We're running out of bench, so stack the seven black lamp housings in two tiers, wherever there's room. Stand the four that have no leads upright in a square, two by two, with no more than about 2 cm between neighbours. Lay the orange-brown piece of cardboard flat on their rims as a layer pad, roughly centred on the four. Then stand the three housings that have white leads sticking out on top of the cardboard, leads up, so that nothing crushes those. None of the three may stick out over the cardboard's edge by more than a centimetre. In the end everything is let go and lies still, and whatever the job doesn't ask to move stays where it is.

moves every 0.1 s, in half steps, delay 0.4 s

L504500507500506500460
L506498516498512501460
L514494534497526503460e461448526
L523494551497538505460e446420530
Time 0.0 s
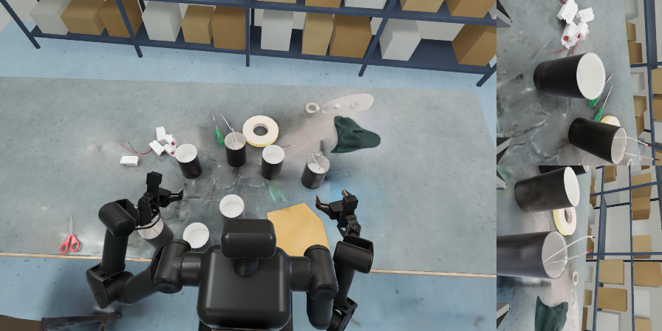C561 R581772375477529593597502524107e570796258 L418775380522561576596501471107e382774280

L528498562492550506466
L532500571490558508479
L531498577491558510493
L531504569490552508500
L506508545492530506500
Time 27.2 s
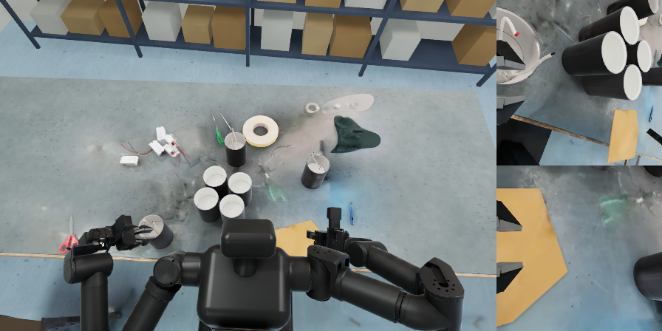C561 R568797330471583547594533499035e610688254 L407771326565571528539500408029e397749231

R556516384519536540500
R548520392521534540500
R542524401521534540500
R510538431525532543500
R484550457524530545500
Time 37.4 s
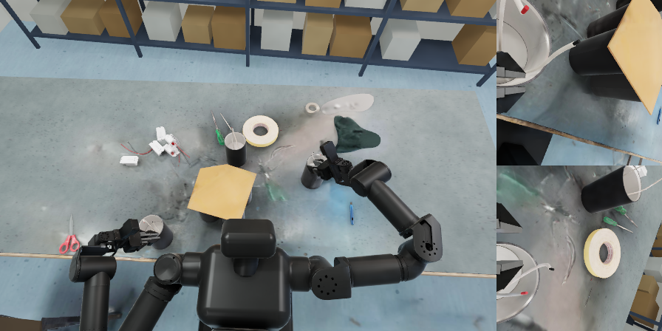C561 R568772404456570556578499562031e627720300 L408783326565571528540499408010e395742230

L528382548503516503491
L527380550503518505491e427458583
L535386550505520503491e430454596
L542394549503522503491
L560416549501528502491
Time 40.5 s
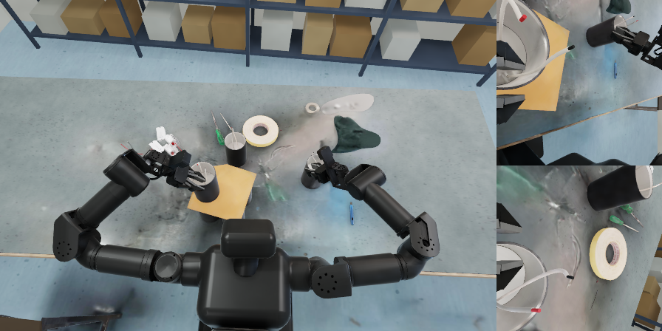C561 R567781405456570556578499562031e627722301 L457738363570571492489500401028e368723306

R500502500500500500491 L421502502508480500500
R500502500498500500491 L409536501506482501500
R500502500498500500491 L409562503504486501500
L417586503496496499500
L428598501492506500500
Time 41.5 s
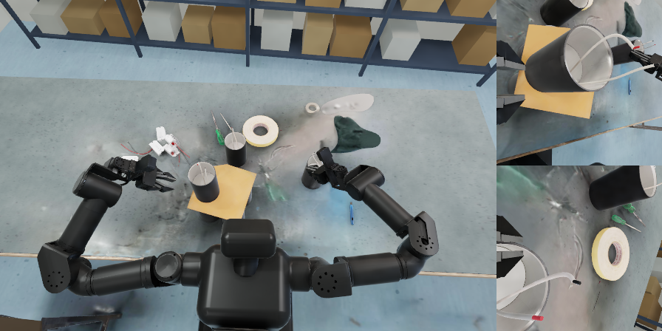C561 R567783405456570556578499562010e627722301 L426747365570571501497505400028e366726285

L498508500
hold
hold
R499494498
R497486497
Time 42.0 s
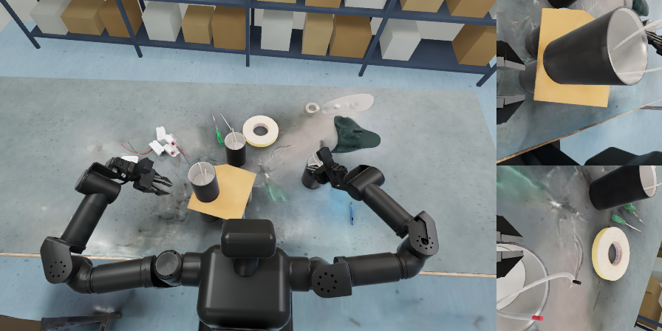C561 R567783405456570556578499562010e627722301 L422755366570571492489501401028e366727287

R479466485502494500491
R458444476504488501491
R433422463506482501491
R417414451506476501491
R409412443506474501491
R407412443506474501491
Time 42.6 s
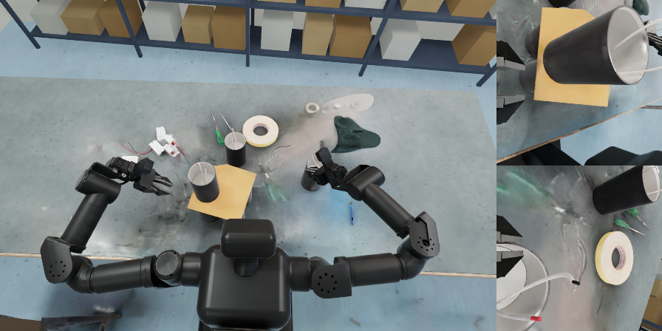C561 R563780400455572552576501565009e627721301 L422755366570571492488500401028e366727287

R405412442508474500491
R407414443508474500491
R408414439506474499491
R410416437506478499491e481466535
R412416436508480502491e479466536
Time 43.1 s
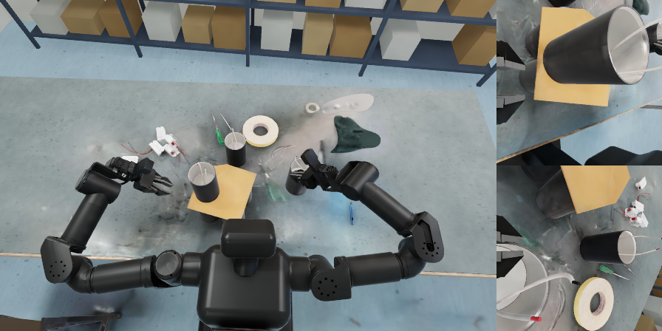C561 R541761384443572541560502580009e626716303 L422755365570571492488500401028e366727287

R409418433505480503491
R406430437506480501491
R401438439506478499491
R392458445506476501491
R382472453506476501491e433458573
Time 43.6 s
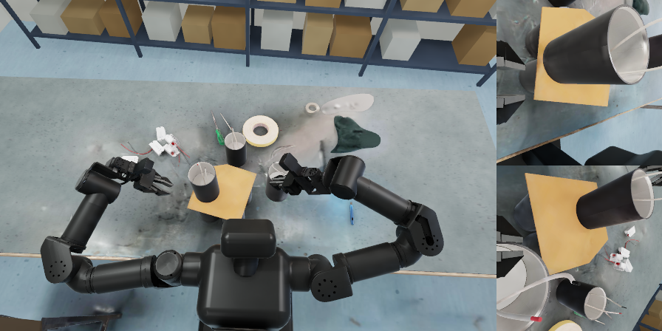C561 R518742365436571528543502590009e620705311 L422755365570571492488500401028e366727287

R383488458504476501491e425470581
R382496460501474504491
R409506474501482504491
R434512484501486502491
R463516499501494502491
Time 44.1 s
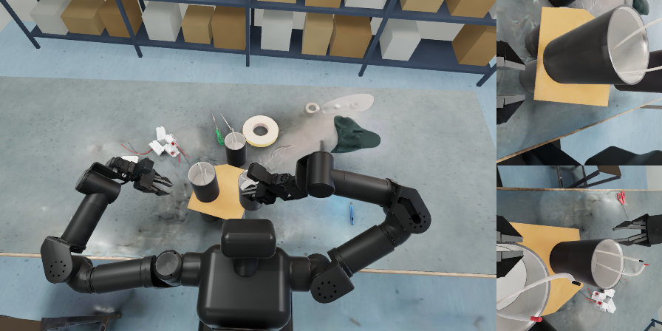C561 R490735351432572515522500598009e607693325 L422755365570571492488500401028e366727287

R482518506
R494512507
R495506503
R495498503e501512506
R495496503e501512506
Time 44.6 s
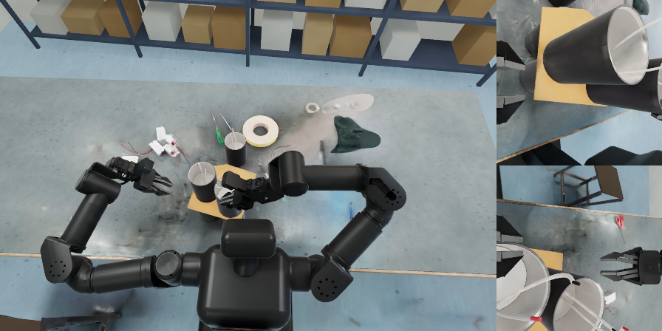C561 R476740347430571508512500599009e595691336 L422755365570571492488500401028e366727287

R497496503
R497496503
R497496503
R497496503
R497496503
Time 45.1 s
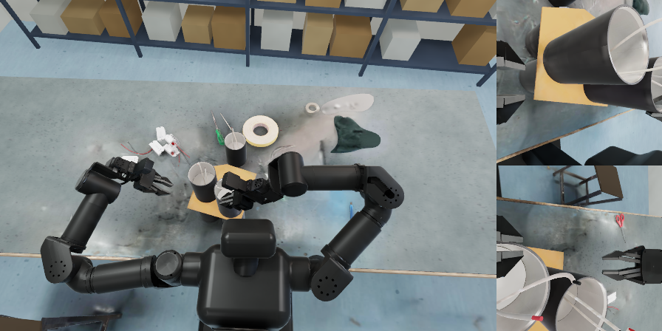C561 R476741347430571508512500599009e595693337 L422755365570571492488500401028e366727287

R497496503
R497496503501500502520
R497496503501500502520
R498496501501500502516
R498496501
R498496501
R496496501
R496494501
R496484499
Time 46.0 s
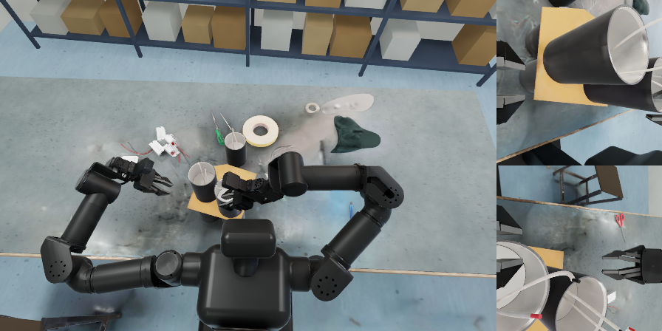C561 R476741348430571508512500599028e595693337 L422755365570571492488500401028e366727287

R498476500
R500450502
R499430504
R517426514505504503500
R538434521506508501500
R558458543506514501500
R566480561507518504500e546530478
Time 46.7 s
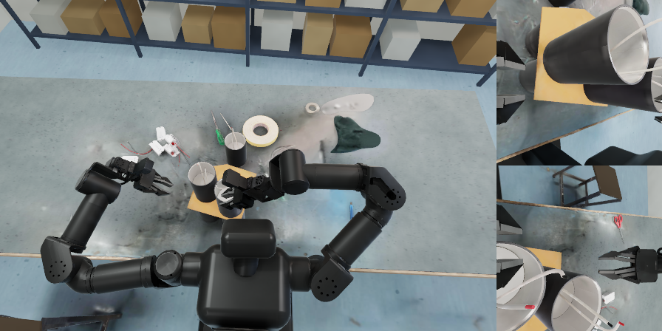C561 R476735347430571508512501599028e596691336 L422755365570571492488500401028e366727287

R551504586507524504500e533542498
R533514604509528506500
R513524616507528506500
R500528628504530507500
R494532628504532509500
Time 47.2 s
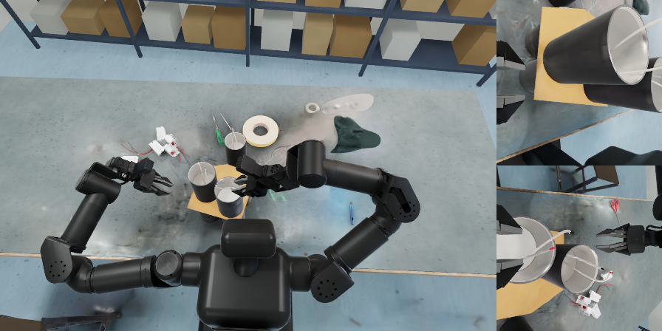C561 R490726360432570521525495597028e602692330 L422755365570571492488500401028e366727287

R494532628504532509500e475544545
R494534628502534511500e470550548
R493532626501534513500
R496538622501532513500
R496546620499530512500
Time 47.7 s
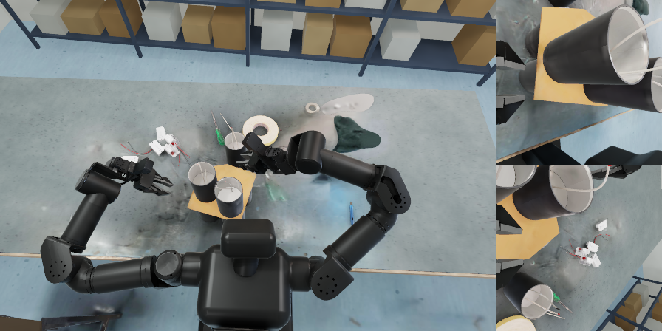C561 R492732390436565542548491587028e601699336 L422755365570571492488500401028e366727287

R498564611498524508500e462560540
R500576603499518506500e461566536
R498590594498512508500
R497596590499508506500
R500592578498508501500
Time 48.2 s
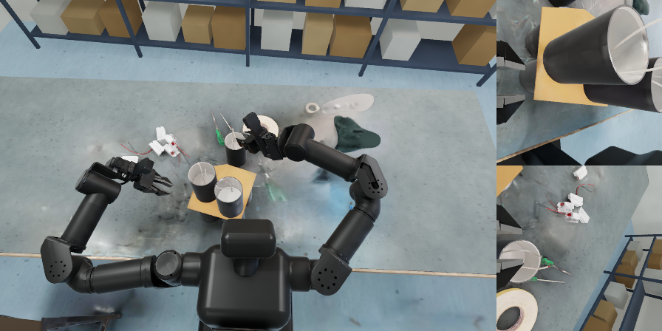C561 R491743422445559559571496570028e592710346 L422755365570571492488500401028e366727287

R500578570500508502500
R499550549
R501534531e480528507
R500510516e491518502
R499500504
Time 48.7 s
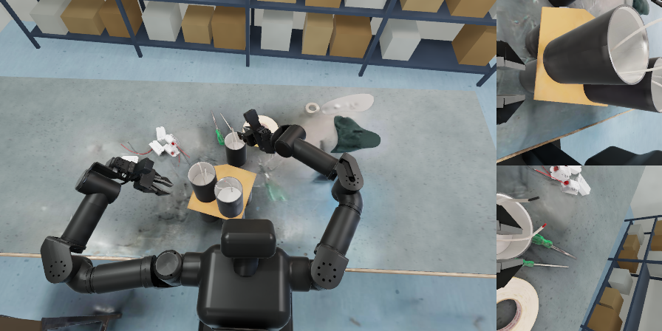C561 R490766446449557564578499563028e581723354 L422755365570571492488500401028e366727287

R498494501
R499494504
R499494504
R500494502
R498494501
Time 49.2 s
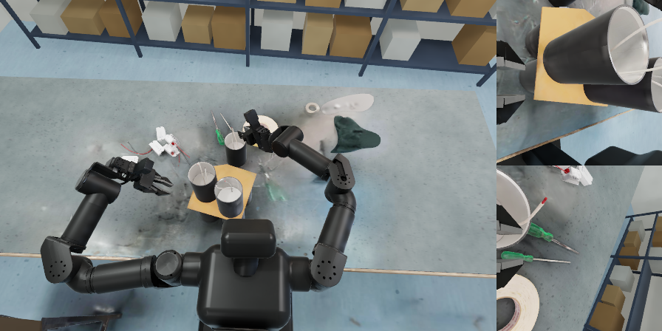C561 R491771450450558564578499562028e577728355 L422755365570571492488500401028e366727287

R500494502
R500494502
R500494502
R500494502
R500494502
R500494502
R500496502
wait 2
R497512503
R497524503
R496546501
R495562503
R496554499
R499538498
R498516500500500502472
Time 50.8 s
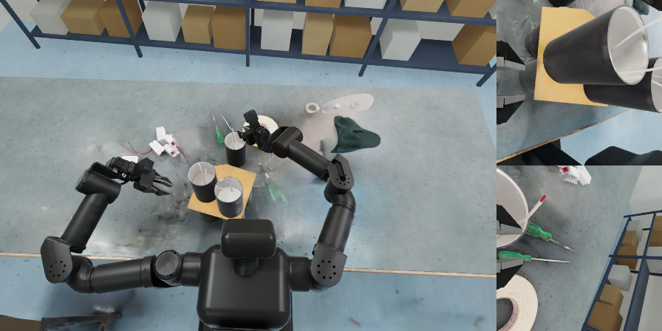C561 R490773451449557565579499562028e577729355 L422755365570571492488500401028e366727287

R499508498500500500472
R499504498498500500484
R500504498498500500490
R500504498498500500490
R500504500500500500490
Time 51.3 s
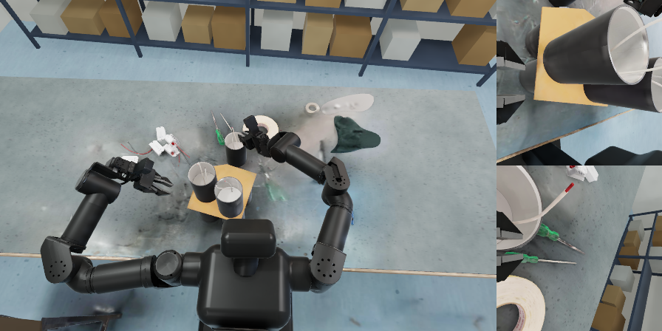C561 R490782451449556565579499562014e576733356 L422755365570571492488500401028e366727287

R500504500
R500504498
R500504498
R500504500
R502504500
R500504498
R500504498
R502504500
R502504500
R500504498
R500504498
R502504500
R502504500
R500504498
R500504498
R502504500
R502504500
R500504498
R500504498
R502504500
R502504500
R500504498
R500504498
R502504500
R502504500
R500498498
R500490498
R506464491498506500490
R510438486500510500490
R505398479504512501490
R507382471502514500490
R508370465503512503490e522470493
R511368463503512503490e520474493
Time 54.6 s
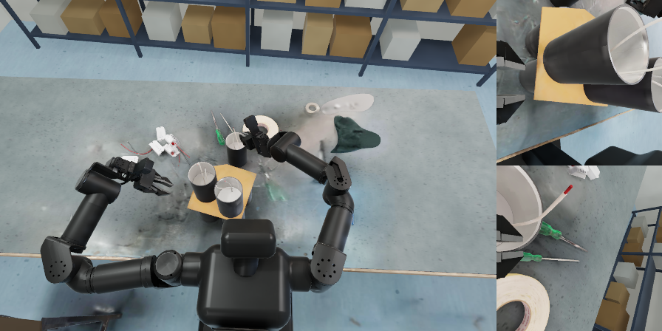C561 R491779449452558566581500559011e577732355 L422755365570571492488500401028e366727287

R508374459501508504490
R507376454
R501394443
R494412429
R480446405504492501490e521504491
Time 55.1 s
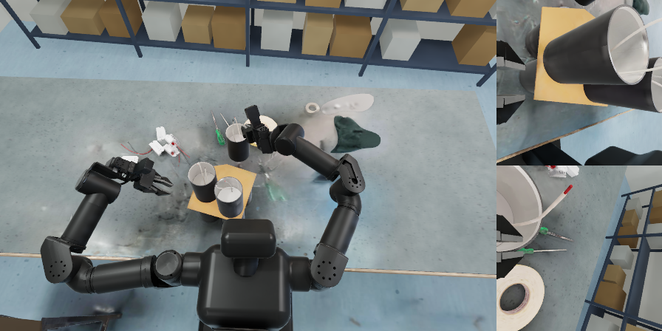C561 R494752441461559571588499548011e583724353 L422755365570571492488500401028e366727287

R475468391504488501490e521520491
R471496388500482502490
R475504397501480502490
R483514424501484502490
R487522441500486500490
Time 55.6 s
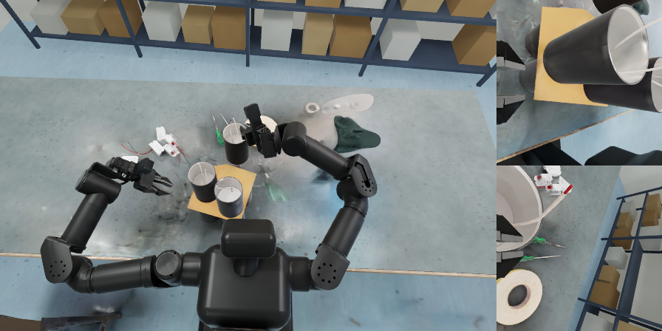C561 R492732418459558571586499551011e588718350 L422755365570571492488500401028e366727287

R493524468500492500490
R495522485e504526499
R499514496e500522500
R499508496
hold
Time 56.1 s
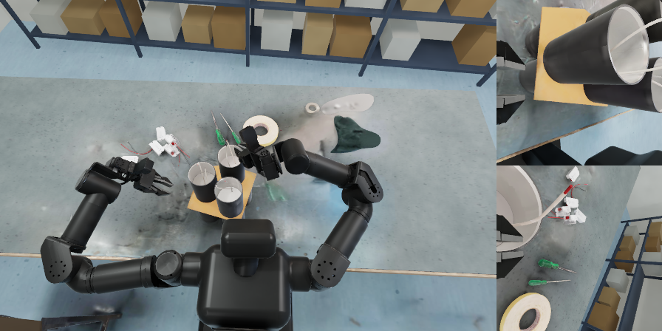C561 R488736400450558565578499562011e593723348 L422755365570571492488500401028e366727287

hold
hold
hold
R498498500500500502519
R500498502500500502519
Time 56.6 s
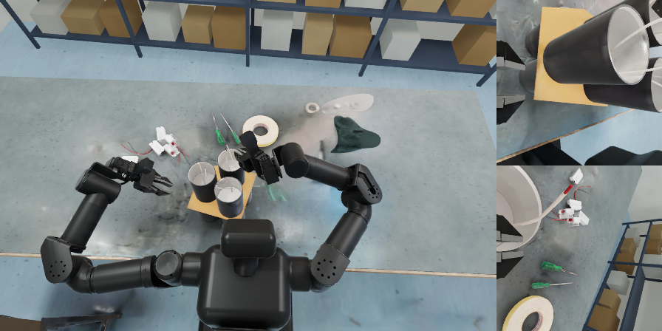C561 R488739399450557565578499562011e593726348 L422755365570571492488500401028e366727287

R500500500500500500515
R500504500
R502504500
R502506500
R500506498
R500496498
R500488500
